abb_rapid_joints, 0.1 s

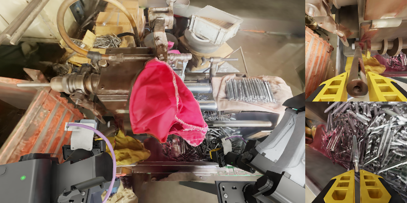R joints -35 165 24 54 -40 -53, 164 -295 -216, 39 51 -77, 40 -84 -36, 4. L joints -73 54 28 -51 -41 -66, 149 191 82, 67 3 -74, -1 -100 -5, 26. Camera 48 1 539, 48 1 -88, 1 -100 -1
T_ROB_R: MoveAbsJ [-35.0,165.4,23.6,53.8,-39.7,-52.9], vmax, fine, tool0;
T_ROB_R: g_MoveTo 4.1;
T_ROB_L: MoveAbsJ [-73.1,54.3,28.2,-50.8,-40.8,-66.1], vmax, fine, tool0;
T_ROB_L: g_MoveTo 25.8;

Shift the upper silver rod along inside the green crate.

T_ROB_R: MoveAbsJ [-34.7,171.1,26.7,68.0,-46.3,-43.5], vmax, fine, tool0;
T_ROB_R: g_MoveTo 0.0;
T_ROB_L: g_MoveTo 0.0;
